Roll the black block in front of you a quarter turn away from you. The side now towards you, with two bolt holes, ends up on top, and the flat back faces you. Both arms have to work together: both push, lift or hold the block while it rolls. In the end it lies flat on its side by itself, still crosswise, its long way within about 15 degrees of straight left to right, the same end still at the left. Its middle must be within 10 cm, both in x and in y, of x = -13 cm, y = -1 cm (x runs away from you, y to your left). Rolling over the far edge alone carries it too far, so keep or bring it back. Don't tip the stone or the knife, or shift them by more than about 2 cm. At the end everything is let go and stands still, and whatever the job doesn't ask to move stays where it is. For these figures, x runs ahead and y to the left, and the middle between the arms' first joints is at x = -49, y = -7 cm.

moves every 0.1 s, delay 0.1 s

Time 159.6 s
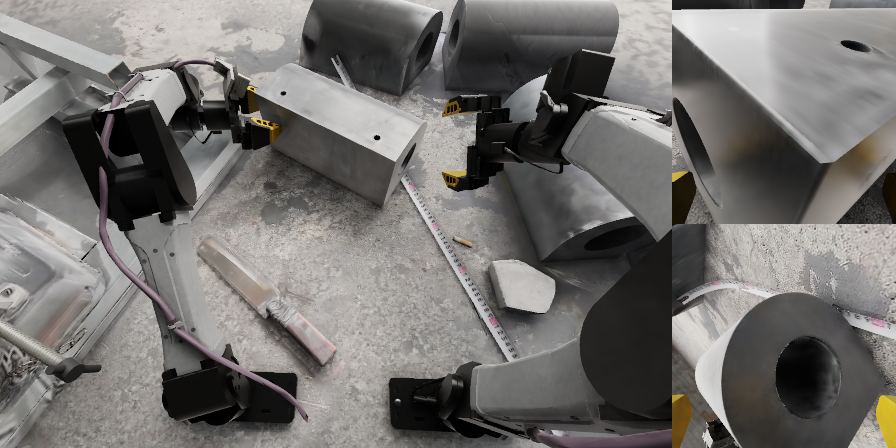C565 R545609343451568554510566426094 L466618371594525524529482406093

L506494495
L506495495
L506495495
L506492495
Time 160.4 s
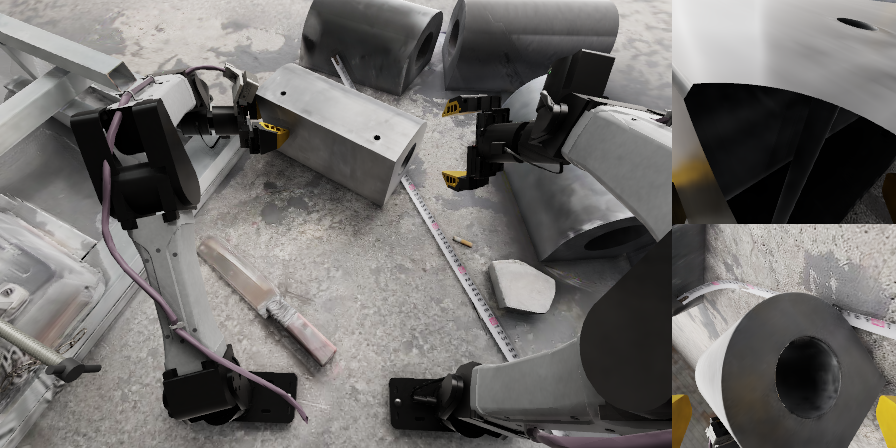C565 R545609343451568554510566426094 L469620370595524522527478406093

L500488498
L500488498
L500488498
L500490498
L500495499
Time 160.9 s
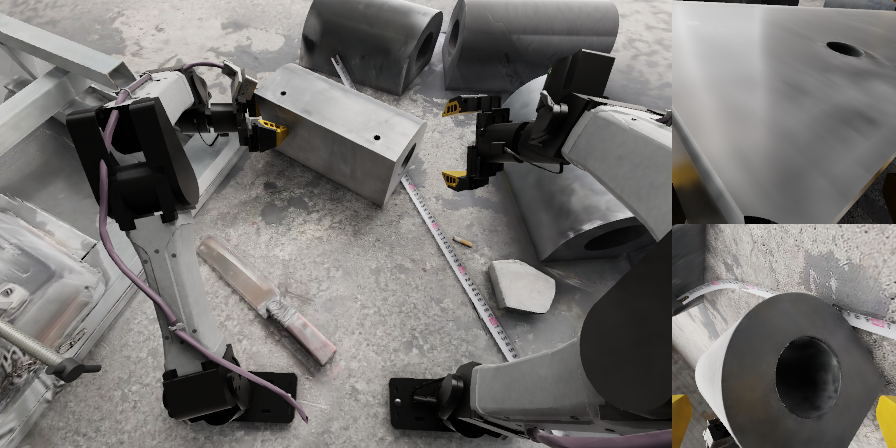C565 R545609343451568554510566426094 L469617370594524522527479406093

hold
hold
L501499498
L502499497499500499500
L503498496497501499500
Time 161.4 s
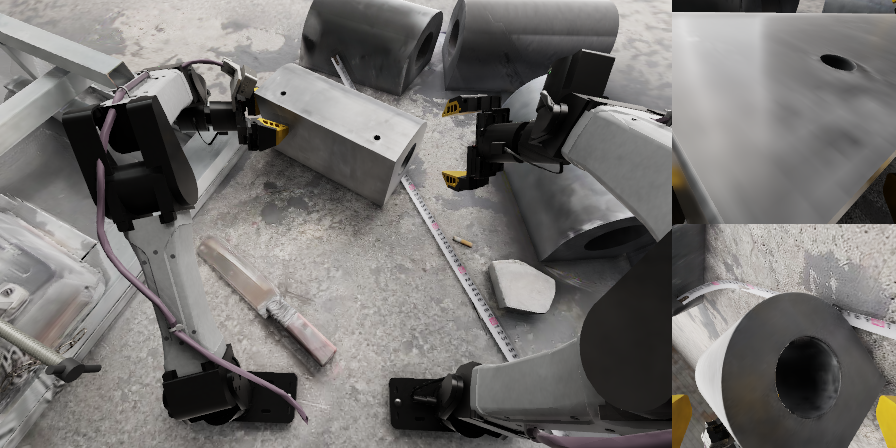C565 R545609343451568554510566426094 L469617370594525522528479406094

L504497494496501498500
L506496492494501496500
L510495489493502495500
L513492485489502493500
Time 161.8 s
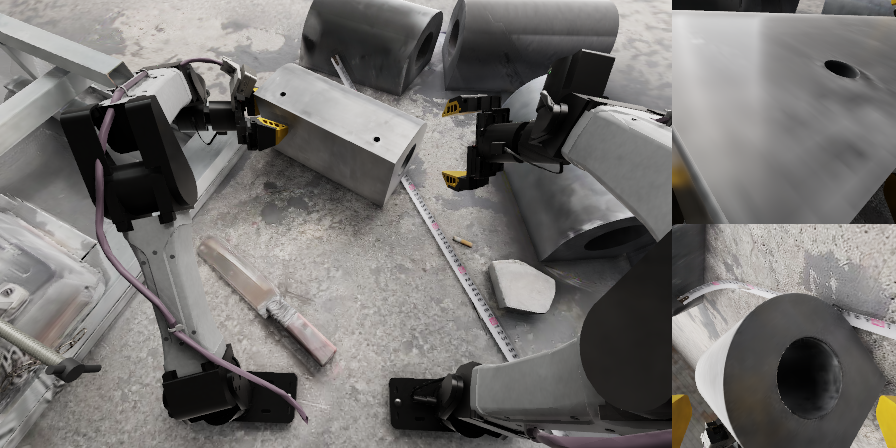C565 R545609343451568554510566426094 L469616369594525522528476407095

L517490482486502491500
L521489481486503490500
L524487479484503489500
L527486480484504489500
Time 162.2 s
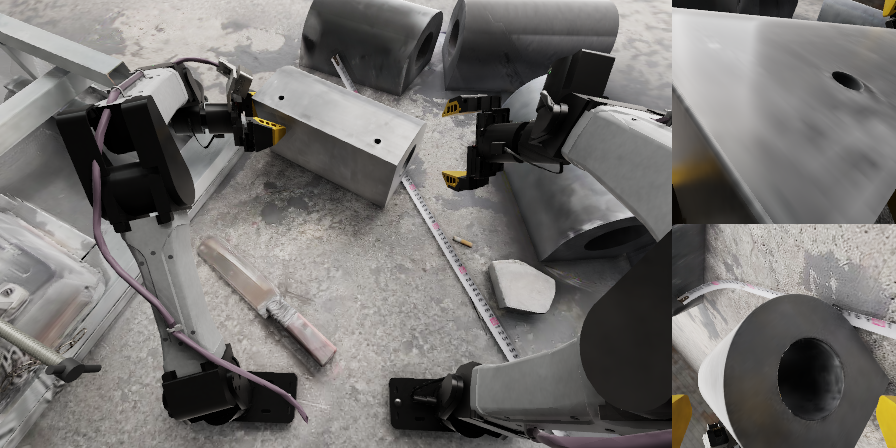C565 R545609343451568554510566426094 L467615365595523521528465410095

L530485482485504489500
L532485485487504490500
L534485489490505491500
L533485487490504491500
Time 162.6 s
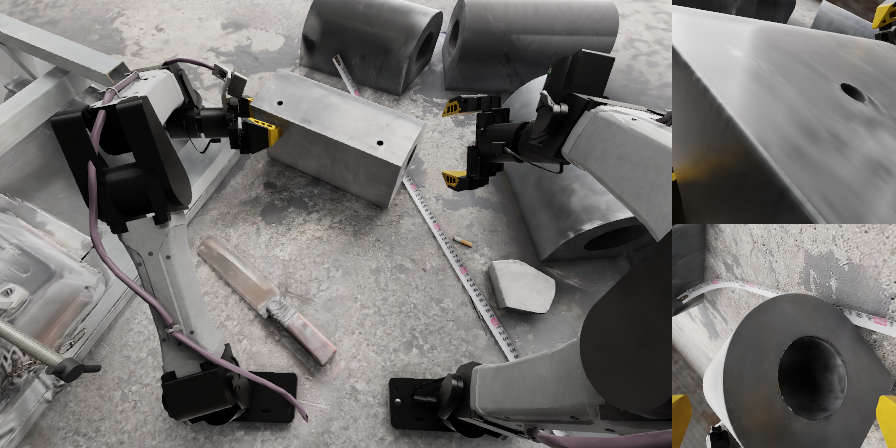C565 R545609343451568554510566426094 L467614363596521520527460413095

L533485487490504492500
L532485486490504492500
L531485485489505492500
L531485485489505493500
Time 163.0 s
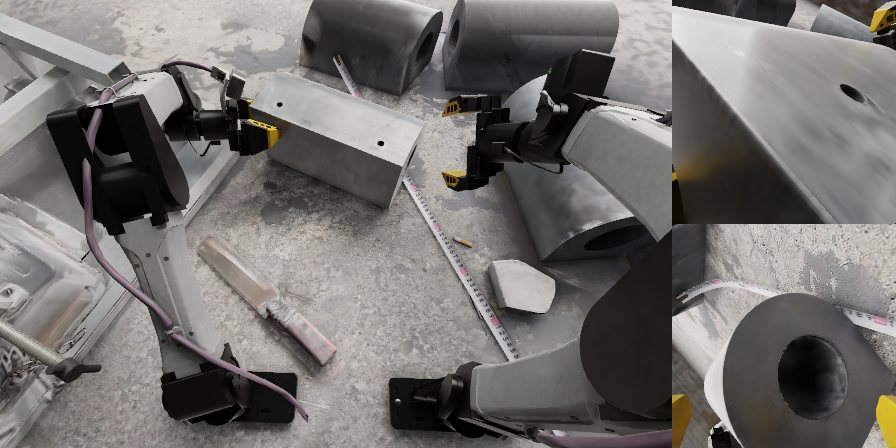C565 R545609343451568554510566426094 L467614362596520521528457414095

L531485487492505493500
L531486488493504494500
L530485487493504494500
L529485485491504494500
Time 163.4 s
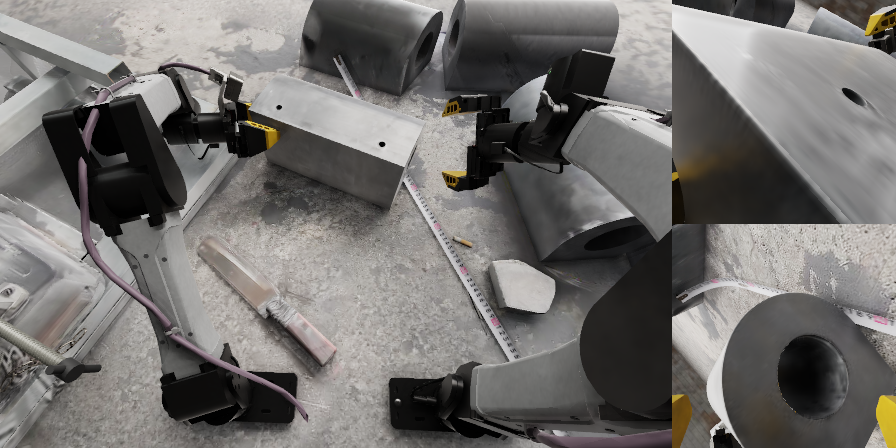C565 R545609343451568554510566426094 L466614361596519521528456415095

L529484485490504494500
L528484485491504494500
L528484486492504494500
L528483486493504493500
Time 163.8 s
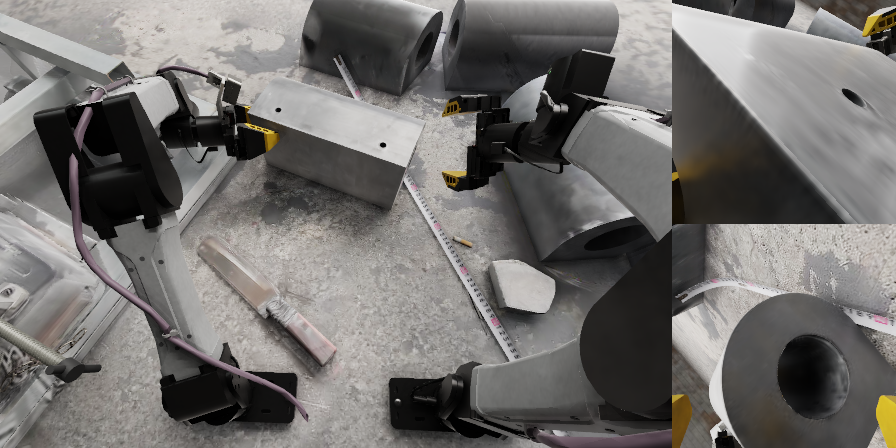C565 R545609343451568554510566426094 L466614359596519522528454416095

L527483486493504493500
L527483486494503493500
L527482486495503493500
L526482486494503493500
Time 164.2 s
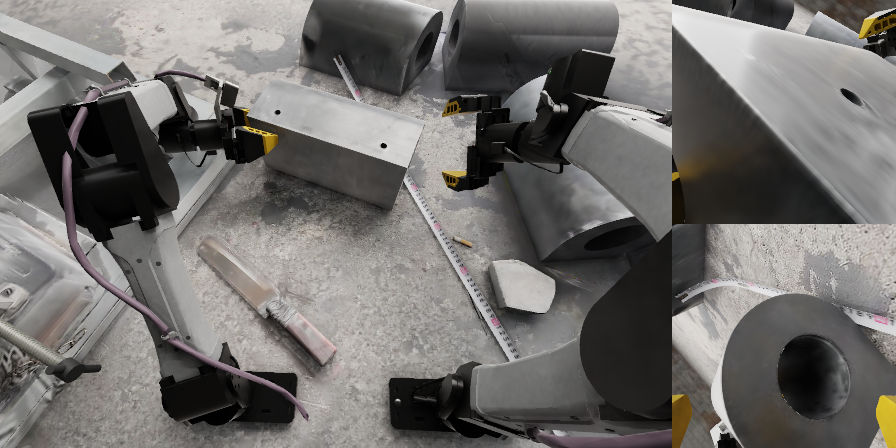C565 R545609343451568554510566426094 L466614357596517523529454416095

L526481487494503493500
L524480486492503494500
L523478486490503496500
L520482492494503498500
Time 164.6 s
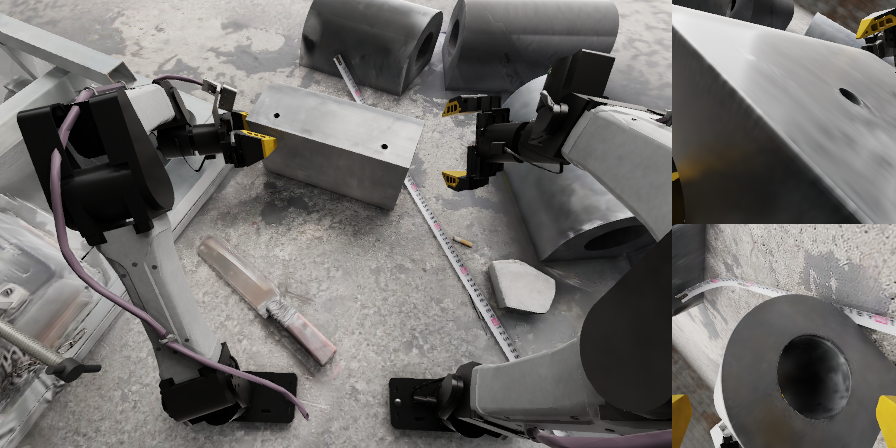C565 R545609343451568554510566426094 L465614355596517524529452417095

L517486498499503500500
L515488502503503500500
L512490504504503500500
L510491505506502500500
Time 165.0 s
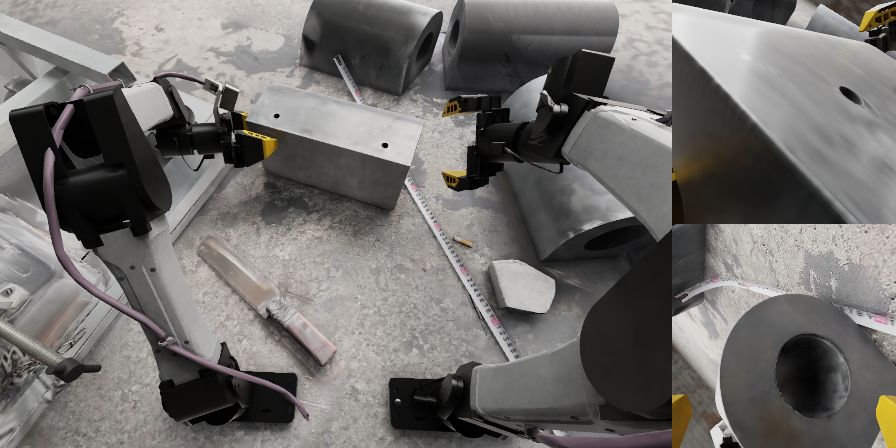C565 R545609343451568554510566426094 L465614355595521523531453417095

L510491506506502500500
L508492506506502500500
L503496507506501500500
L501497509509501502500
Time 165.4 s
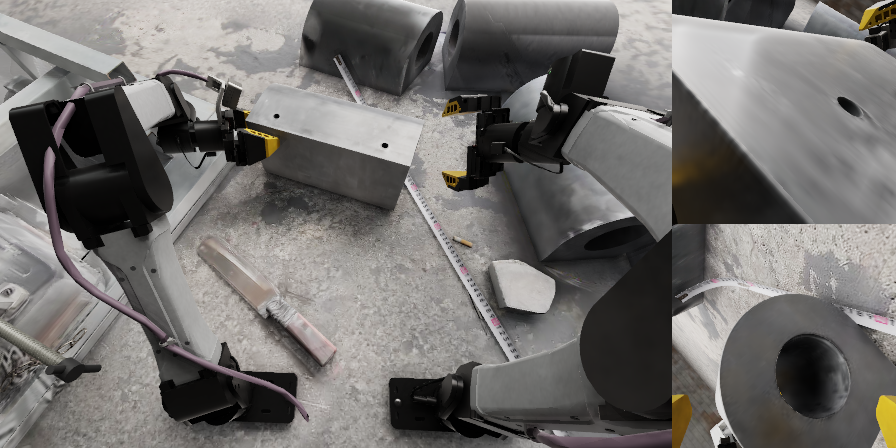C565 R545609343451568554510566426094 L466613355595521523530454416095

L499499511510501502500
L498499509508500502500
L497499508507500502500
L498499507506500501500
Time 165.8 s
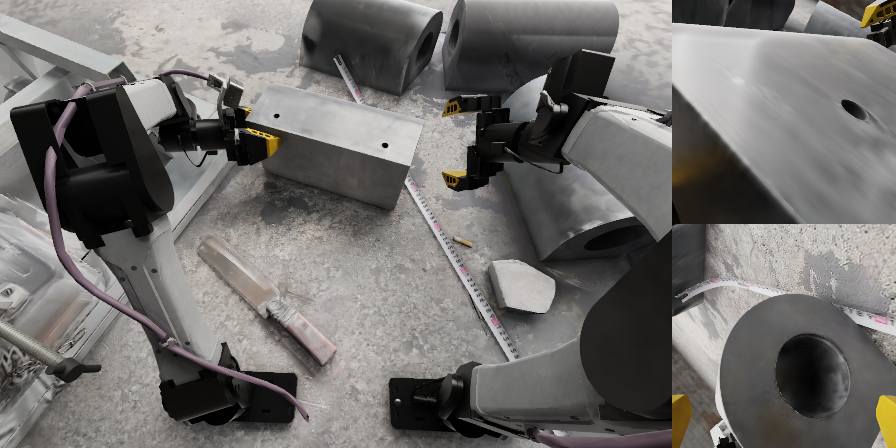C565 R545609343451568554510566426094 L467613356595522523530458415095

L498499507506500501500
L497499507506500502500
L498499507506500501500
L498499507506500501500
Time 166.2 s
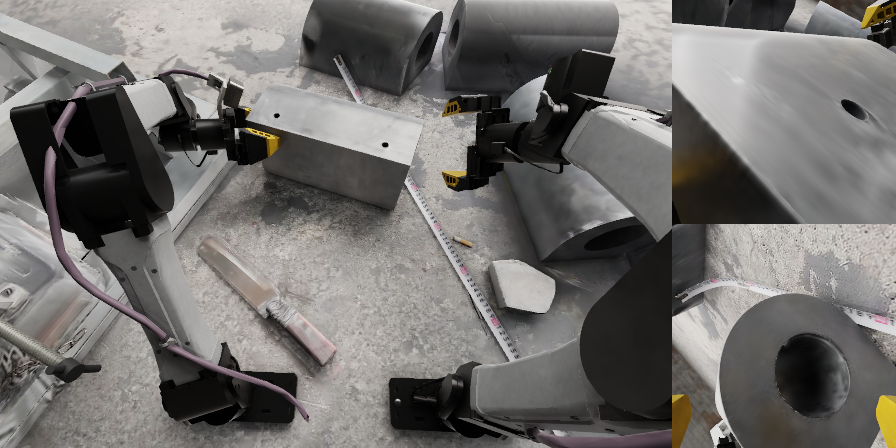C565 R545609343451568554510566426094 L467613356595522523530457415095

L497499507506500501500
L497499506506500502500
L498499506506500502500
L498499506506500502500
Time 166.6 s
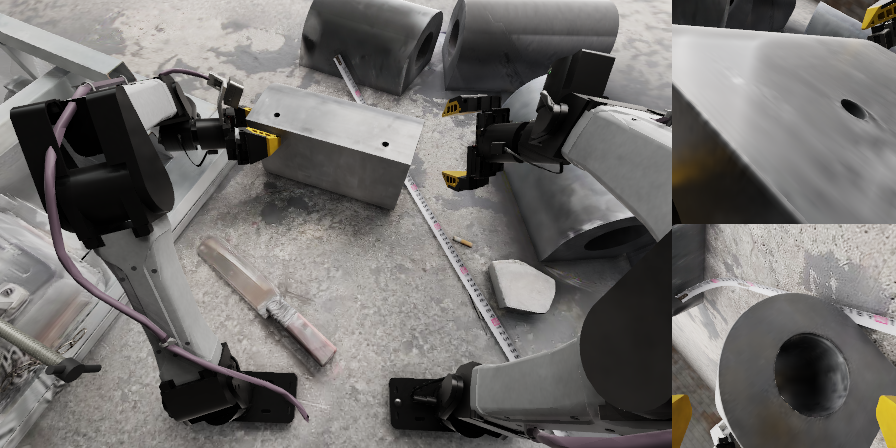C565 R545609343451568554510566426094 L467613357595521523531457415095

L498500505506501502500
L498500504506501502500
L498500504506501502500
L497499505506501502500
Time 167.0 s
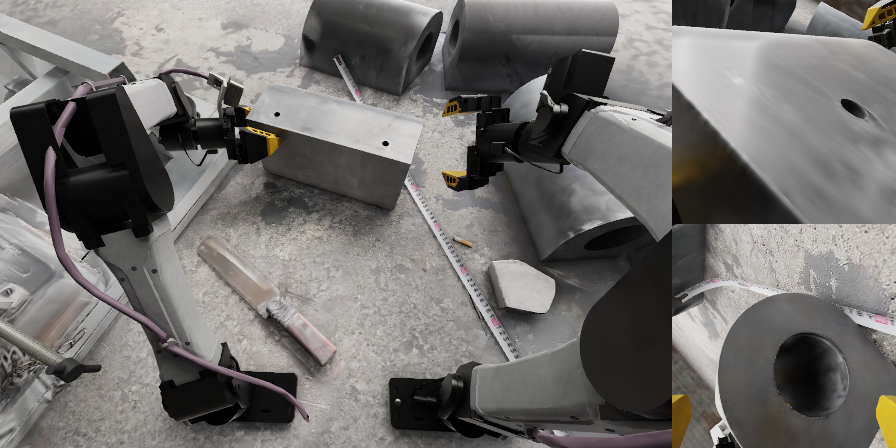C565 R545609343451568554510566426094 L467613357595522523531457415095

L498500505506501502500
L498499505506501501500
L498499505505500500500
L499499505505500500500
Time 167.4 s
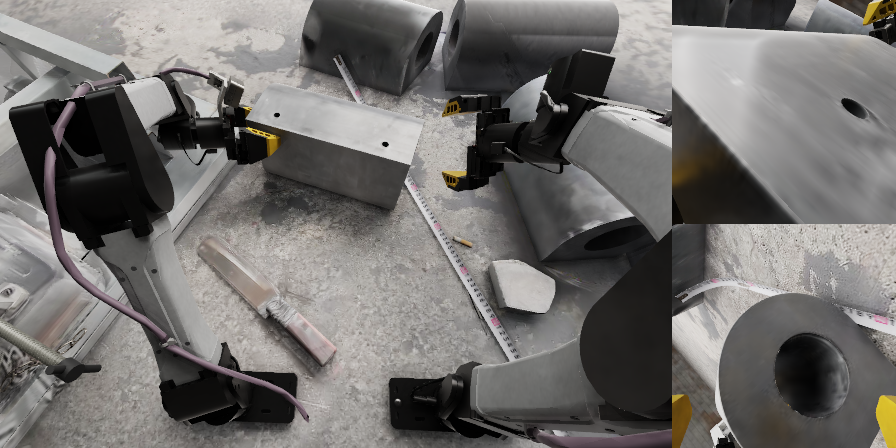C565 R545609343451568554510566426094 L467613357594524523531460414095

L499499505504500499500
L499499504503500499500
L499499504503500499500
L500499503
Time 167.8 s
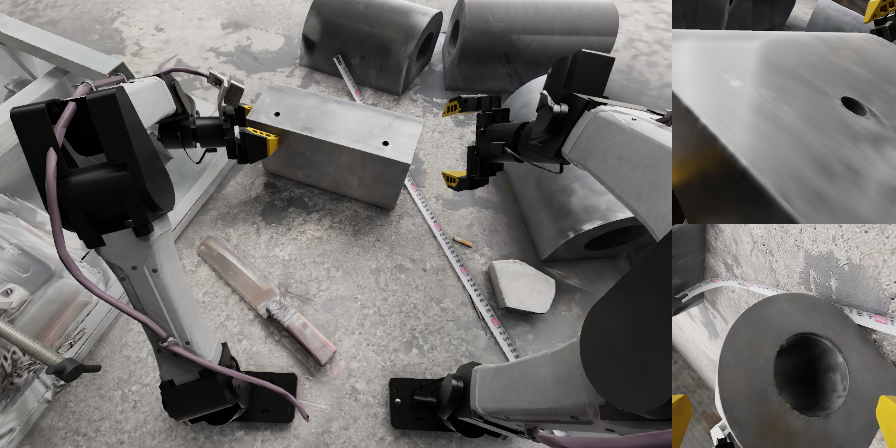C565 R545609343451568554510566426094 L467613357594523523531461413095

L500499503
L500499503
L500499503
L500499503
L500499503
L499499503
L499499503
L500499503
L500499503
L501499500501499499500
L501499497500499500500
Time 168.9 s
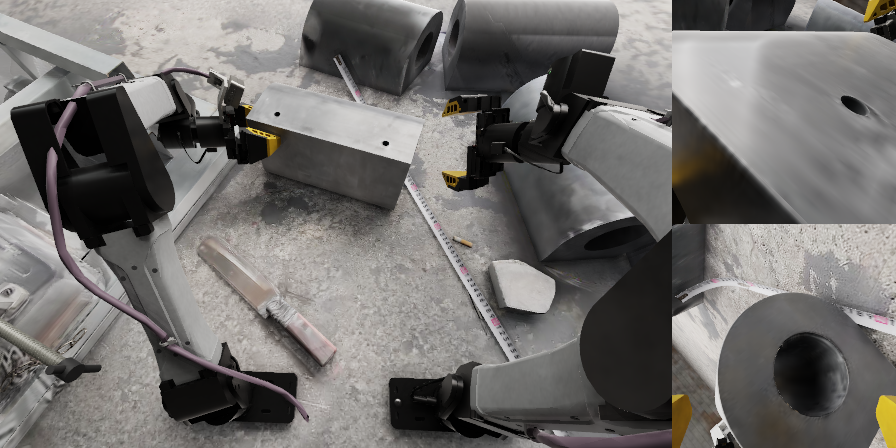C565 R545609343451568554510566426094 L467613357594523523531462413095

L502500494
L502500491498499502500
L504498490497500502500
L505497490496500501500
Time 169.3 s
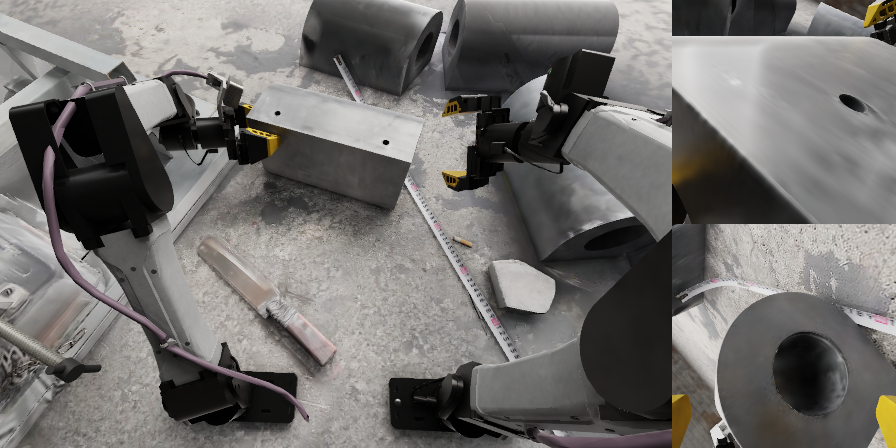C565 R545609343451568554510566426094 L467613358595521525531464412095

L509493489496501500500
L512489487495501498500
L517484486494502496500
L521480484493503494500
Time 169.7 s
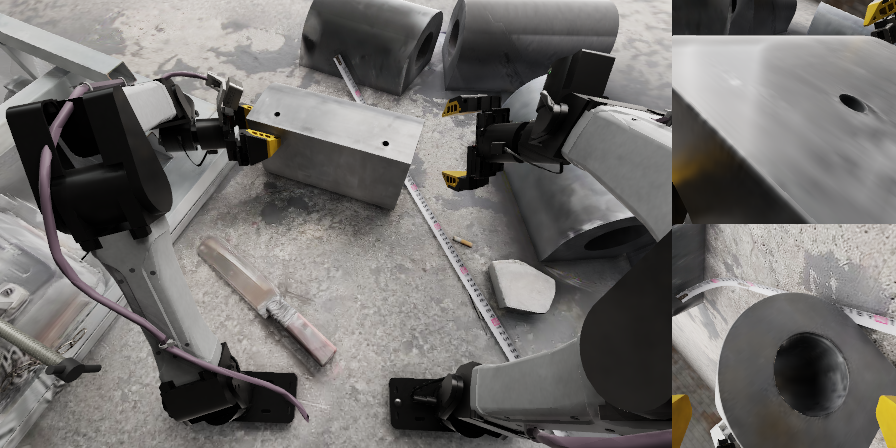C565 R545609343451568554510566426094 L466613357594521525531465412095

L524476483493503492500
L527473482493504491500
L529471482493504490500
L530469482492504489500
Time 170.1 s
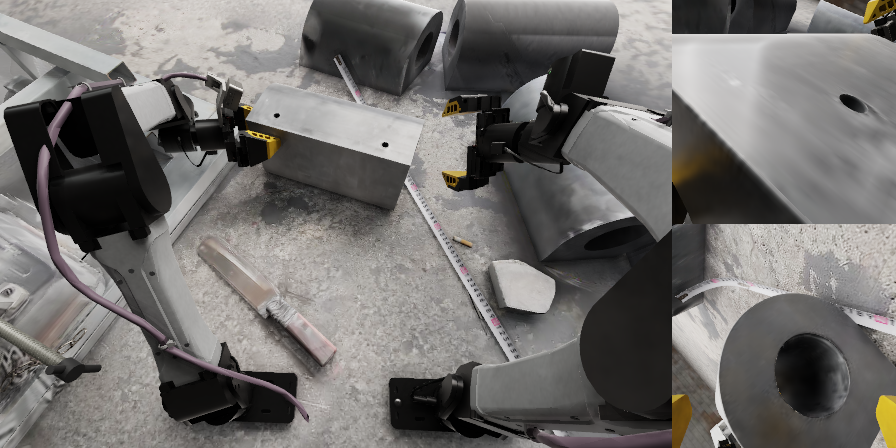C565 R545609343451568554510566426094 L466614357594522525531465412095

L530470480490504490500
L530471477488504491500
L530472475486504493500
L530473472484503494500
L529474470482503495500
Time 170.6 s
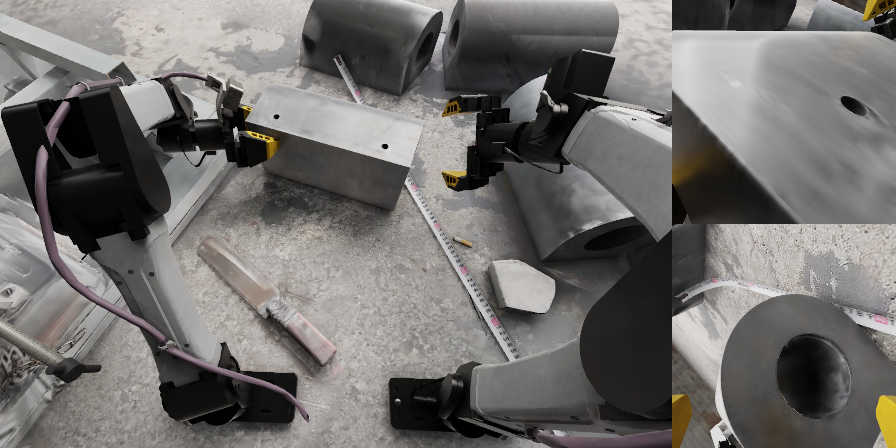C565 R545609343451568554510566426094 L466613356594524525532464412095

L529475469481503494500
L529475468482503493500
L529475467482502493500
L529476465482502492500
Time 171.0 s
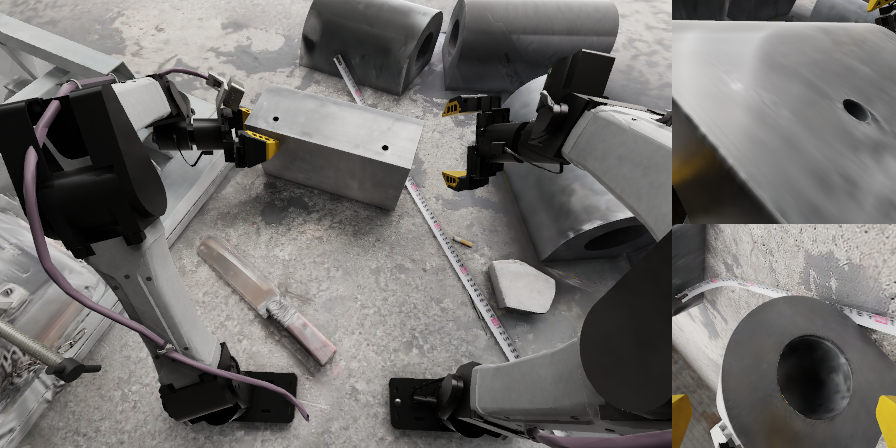C565 R545609343451568554510566426094 L466613354592530524535461415095

L530476465482502492500
L530476465483502491500
L530476465484502490500
L530476464485502489500
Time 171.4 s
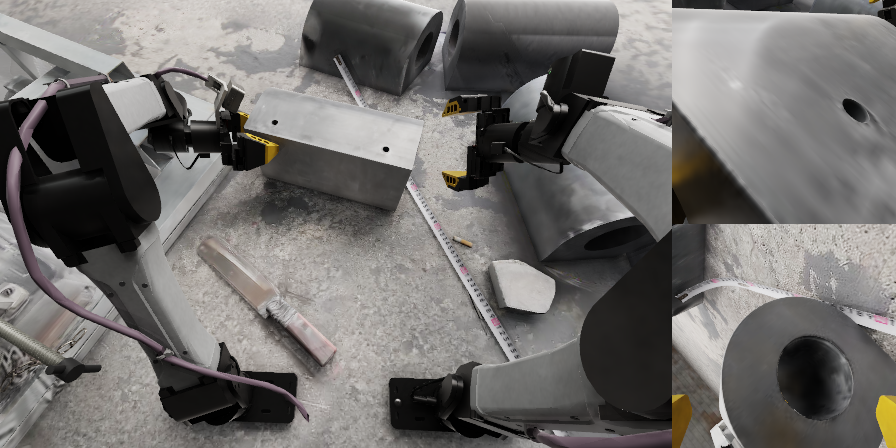C565 R545609343451568554510566426094 L465613351591534524537458417095

L531476464486501488500
L531475463486501488500
L531475462486501487500
L500500500500500500500
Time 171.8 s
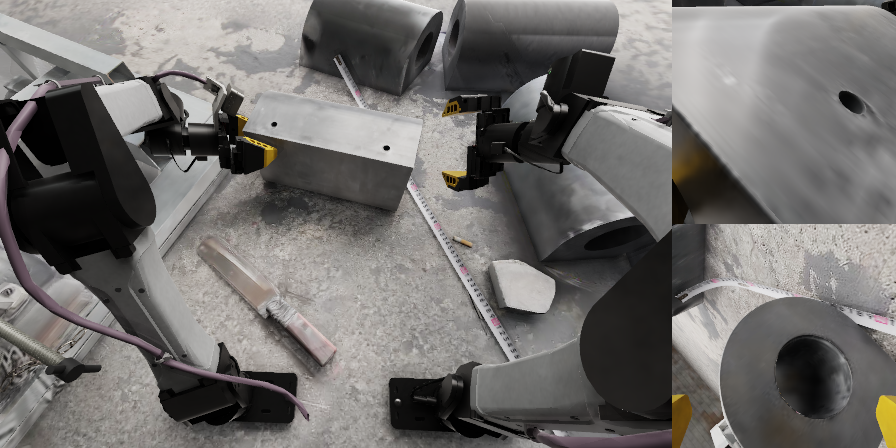C565 R545609343451568554510566426094 L464614350590536525539462416095

L500500500
L502500502
L504500494495500496500
L505502493493499496500
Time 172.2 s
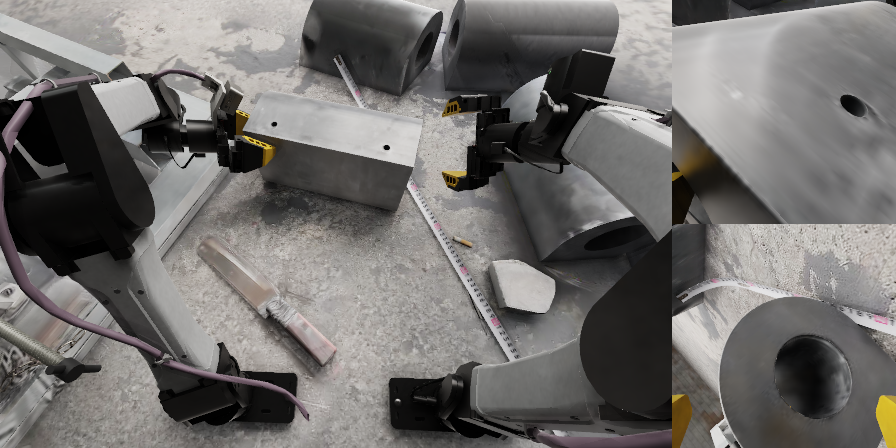C565 R545609343451568554510566426094 L464613351589537526539467414095

L505502493493499496500
L505502492492499495500
L505502492491499495500
L505502493492499496500
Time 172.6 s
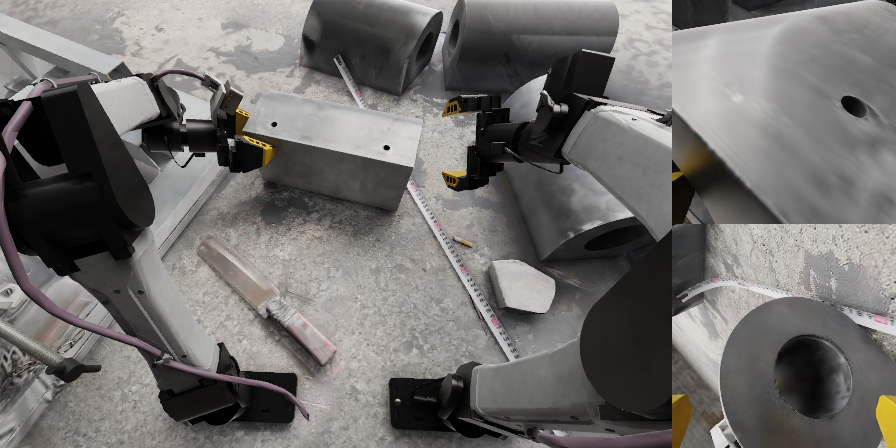C565 R545609343451568554510566426094 L464613352589537526539468413095

L507503491489499495500
L509503490486499494500
L510503488485500493500
L512504487484500492500
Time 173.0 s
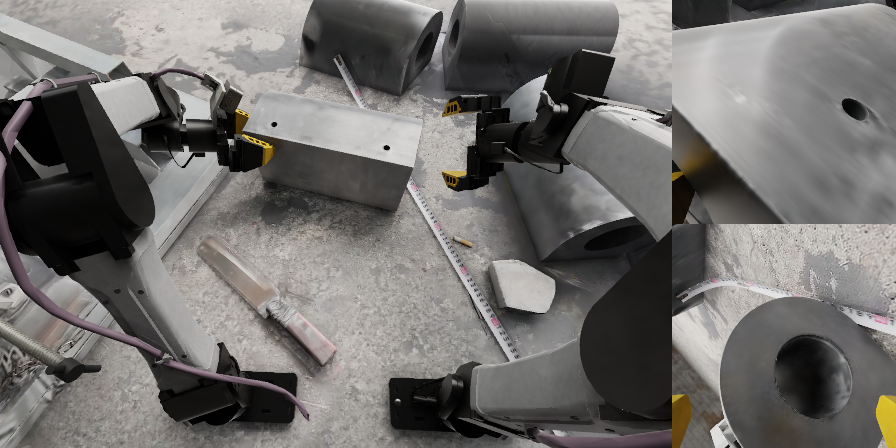C565 R545609343451568554510566426094 L464612351589537526539464415095

L513505487485500493500
L514506486485501493500
L514506487485501494500
L513506487487501494500
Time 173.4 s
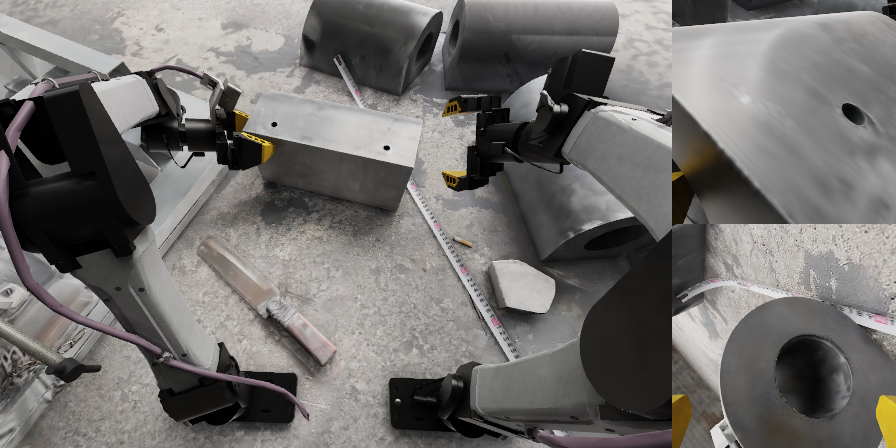C565 R545609343451568554510566426094 L464612351590535525539460417095

L513507487488501495500
L514507487488501495500
L514507487488501495500
L513507487488501495500
L514507487488501495500
L514507487488501495500
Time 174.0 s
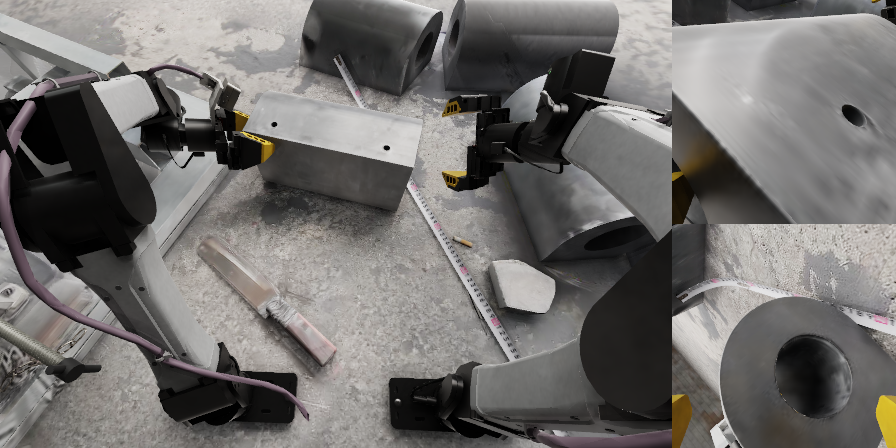C565 R545609343451568554510566426094 L464612351590535525539460417095

L514507487488501495500
L514507487489502495500
L514507487489502496500
L513507487489502496500
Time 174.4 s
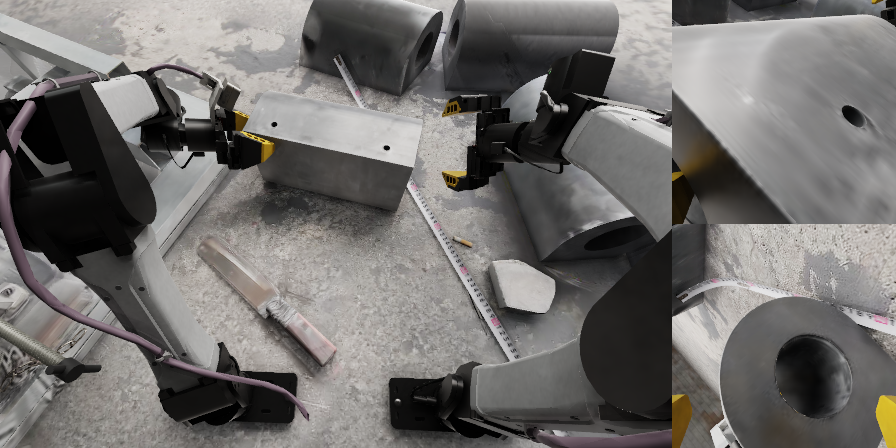C565 R545609343451568554510566426094 L464612351590535525539459418095

L513507487489502496500
L513508487489502496500
L513508487490502496500
L513508487490502496500
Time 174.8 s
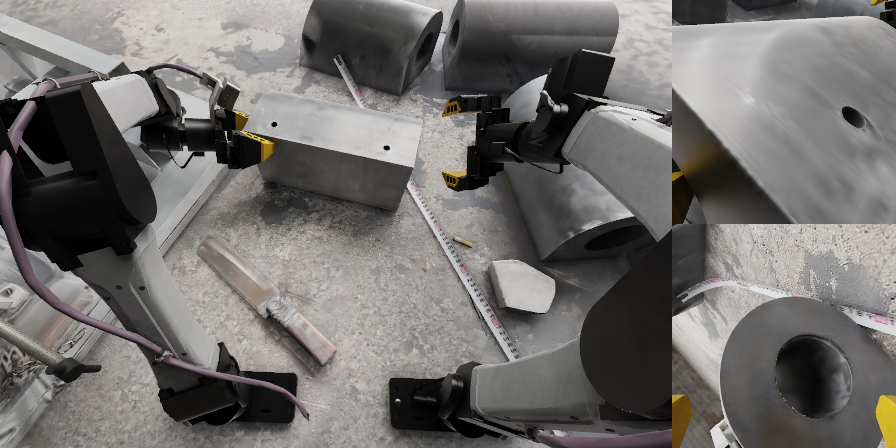C565 R545609343451568554510566426094 L464612351590535525538458418095

L516509485489502496500
L518510483489503497500
L520511481488503496500
L522512479488504497500
L522512479488504497500
L523510480488504497500
L524508479488505497500
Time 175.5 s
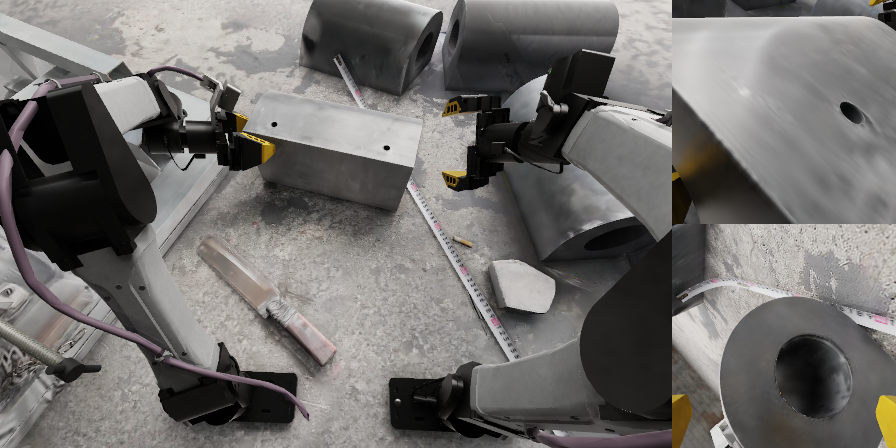C565 R545609343451568554510566426094 L464613350591534524538456419095

L525506479488505496500
L528503478487505495500
L532500476486506494500
L536497473484506492500
L540494471483506491500
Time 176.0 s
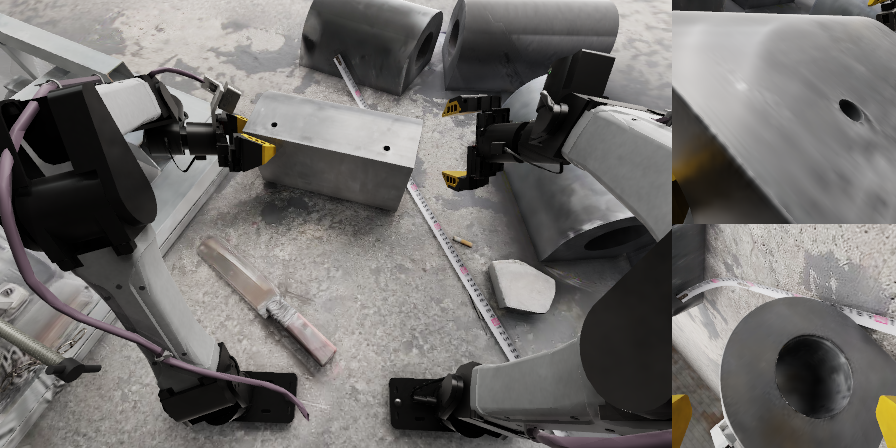C565 R545609343451568554510566426094 L464612350591533524537454420095

L542493471484507490500
L545490470483507489500
L546488470483508489500
L548487469483508488500
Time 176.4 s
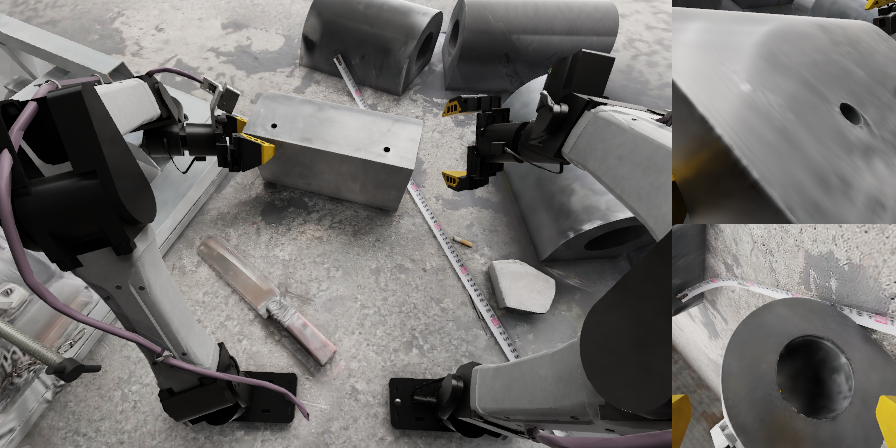C565 R545609343451568554510566426094 L464612349592533523537452421095

L548488468484507489500
L548488468484507488500
L548487467484506488500
L547487465485506489500
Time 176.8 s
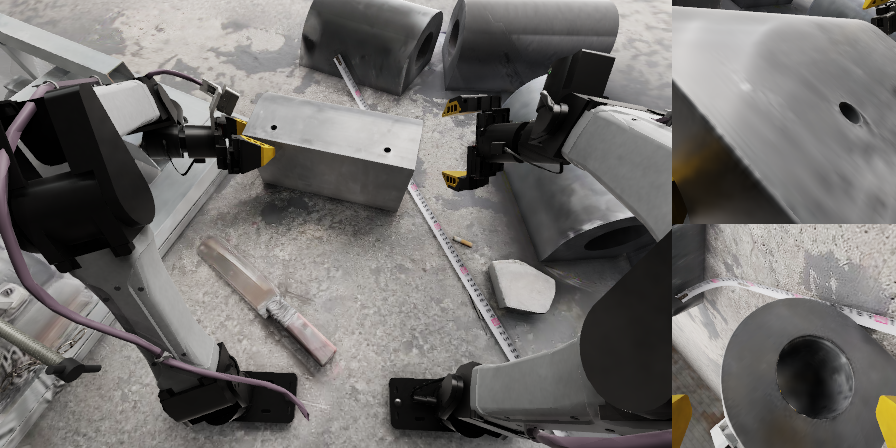C565 R545609343451568554510566426094 L464612348592532524537452421095

L547487464484506489500
L547487464484507489500
L547487465484507489500
L547487465485507489500
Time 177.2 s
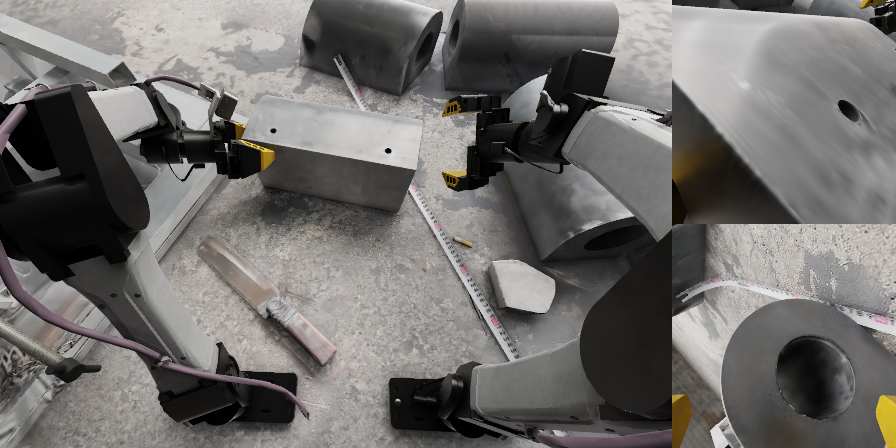C565 R545609343451568554510566426094 L464612346591532525538452421095

L547487465485506489500
L547487465485506488500
L547486465485506488500
L547486465485507487500
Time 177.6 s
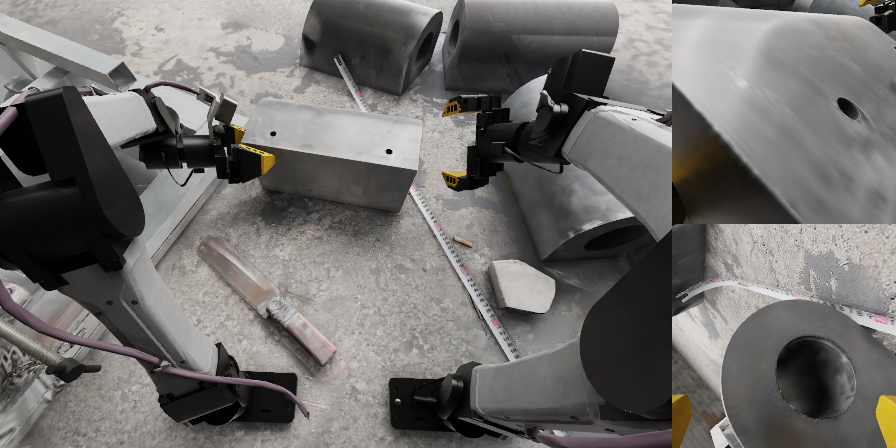C565 R545609343451568554510566426094 L464613344591532527540452422095

L547486465486507487500
L547486465486507487500
L546485464486506486500
L546485464487506486500
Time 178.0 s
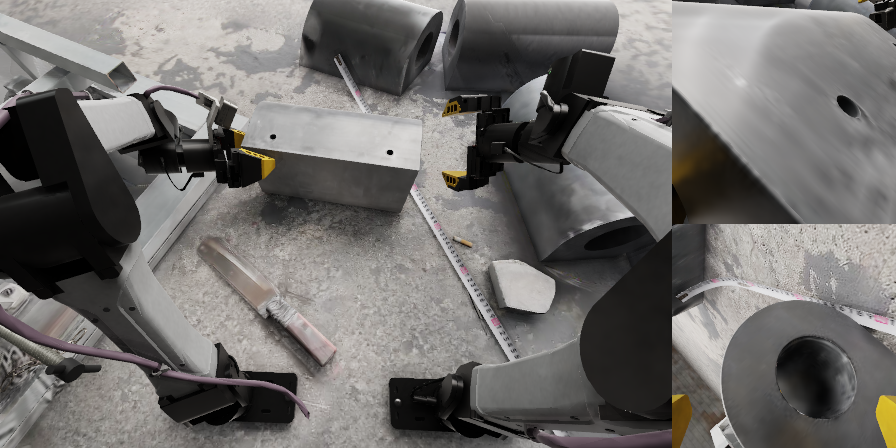C565 R545609343451568554510566426094 L464613341590533528541453422095

L546485465487506485500
L545484465487507485500
L545484466487507485500
L545484466488507485500
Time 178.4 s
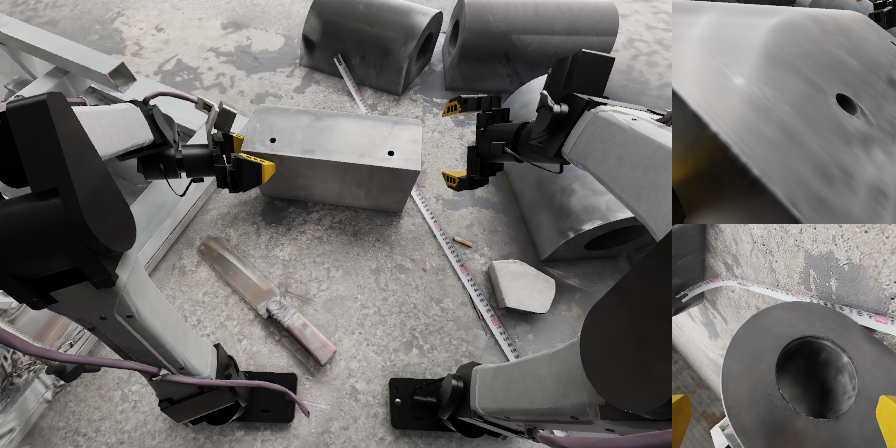C565 R545609343451568554510566426094 L465613339590533528542453422095

L544484465488506484500
L544484465488506484500
L544483466488506484500
L544483466488506484500
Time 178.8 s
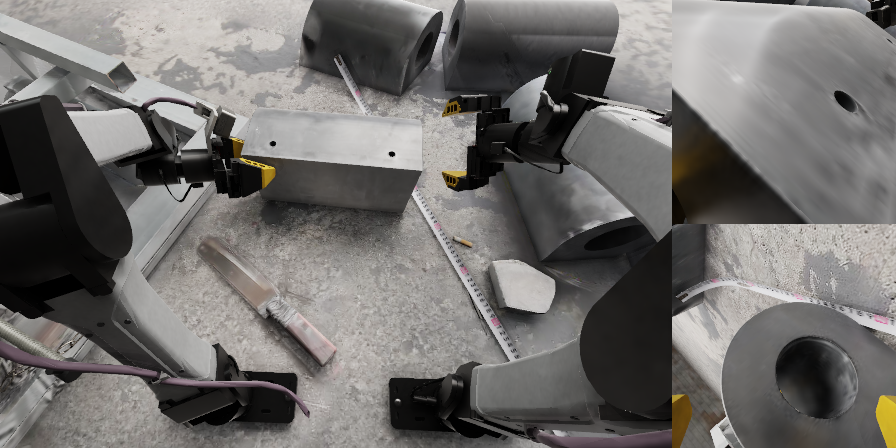C565 R545609343451568554510566426094 L465613337590532530542452423095

L544483467488506484500
L543483467488506484500
L543482467488506483500
L543482467488506483500
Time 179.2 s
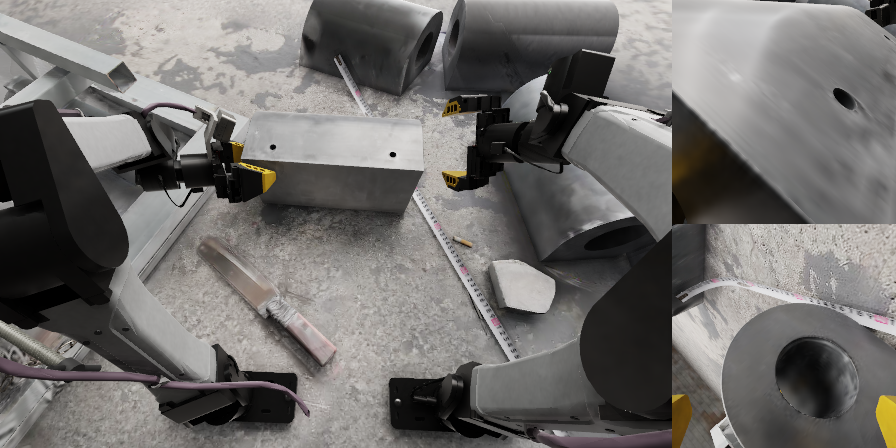C565 R545609343451568554510566426094 L465613335590532530543453423095

L543482466488506483500
L543481466488506483500
L543481466488506482500
L543481467489506482500
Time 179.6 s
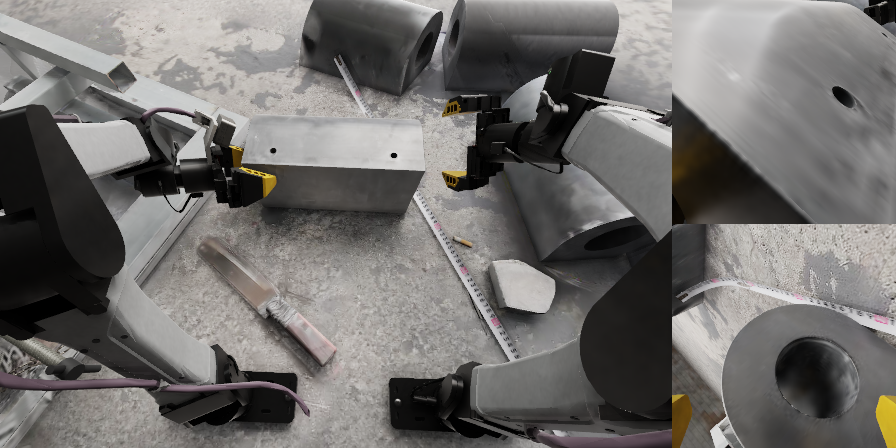C565 R545609343451568554510566426094 L465613333589533531544452424095

L538485473491505485500
L533488478492505488500
L533488479492506488500
L530492480492506491500
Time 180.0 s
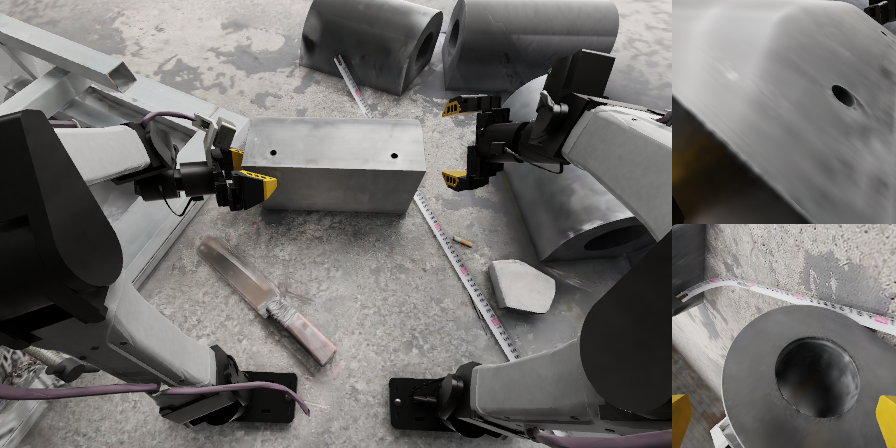C565 R545609343451568554510566426094 L465613332589533532545453424095

L527494482493505492500
L524496484493505494500
L523497485494505495500
L521498486495504496500
L519499487495504497500
L517500488495504498500
L516501488496504498500
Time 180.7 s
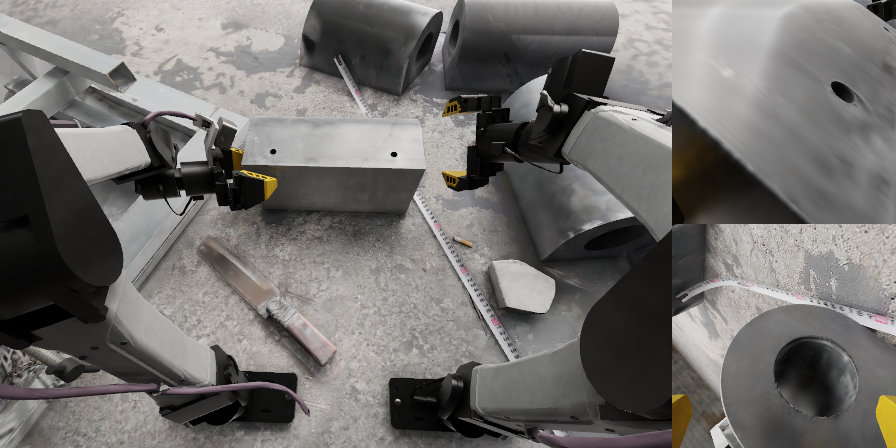C565 R545609343451568554510566426094 L465614332588534532545453424095

L516500489496504498500
L516500488496504498500
L516500488496504498500
L516500488496504498500
L516500488495504498500
L516500489496504498500
L516500489496504498500
L516500488496504498500
L516500488496504498500
L516500489496504498500
L516500489496504498500
L516500489496504498500
L516500488496504498500
L510499488496504498500
L504498487496504498500
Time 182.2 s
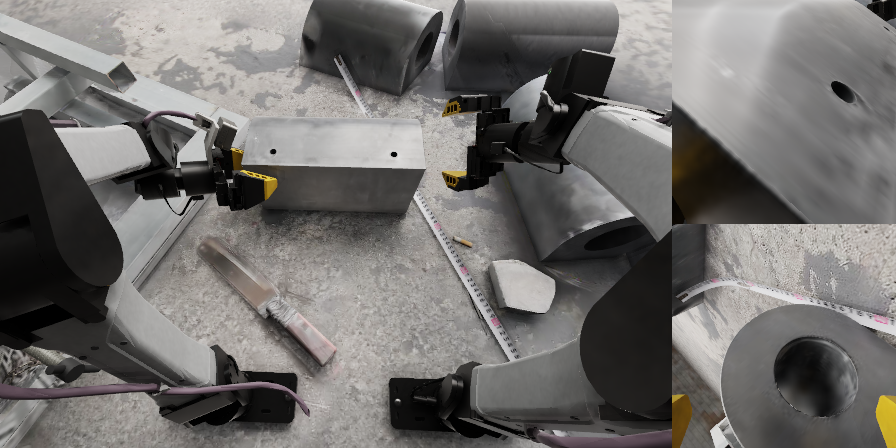C565 R545609343451568554510566426094 L465614332588535531546453424095

L499496487497503497500
L494494487497502496500
L493493487497500496500
L488487489498499496500
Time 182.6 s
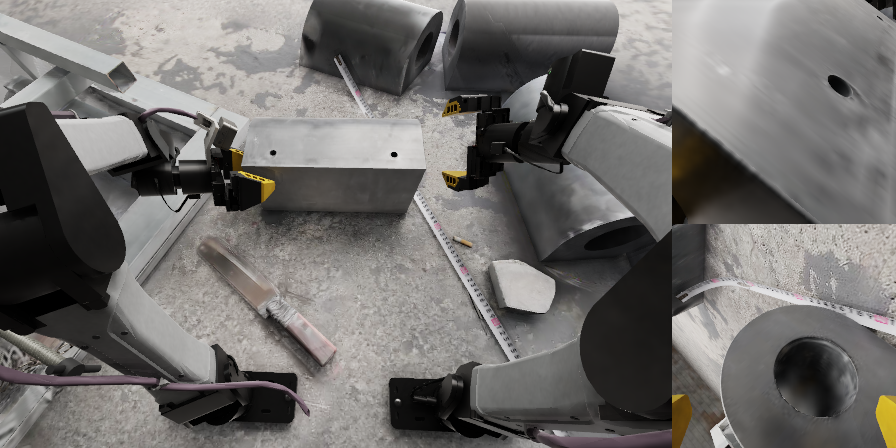C565 R545609343451568554510566426094 L465614331590536526542453422095

L481481489498498496500
L482483492499497497500
L484486496503497499500
L492491497502498499500
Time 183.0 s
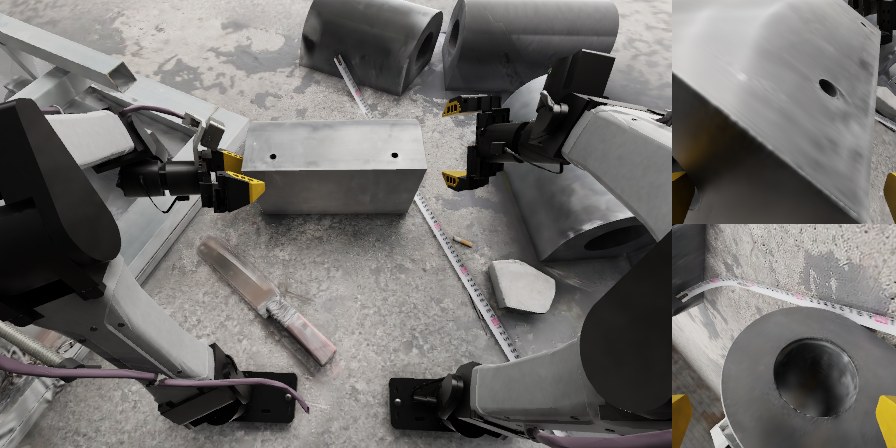C565 R545609343451568554510566426094 L461610328591532526540447425095

L496496498
L496500497
L496501496499500503500
L496501496499500503500
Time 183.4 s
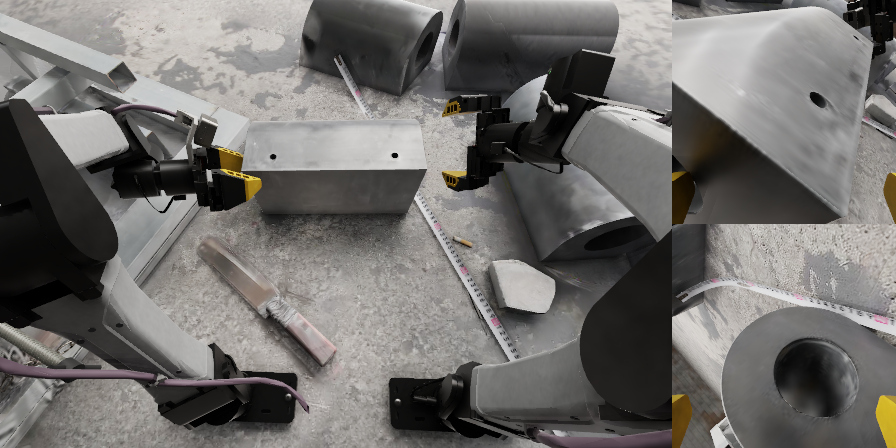C565 R545609343451568554510566426094 L461609329591530527540449424095

L497501496499500503500
L498502497
L499503497
L500503498
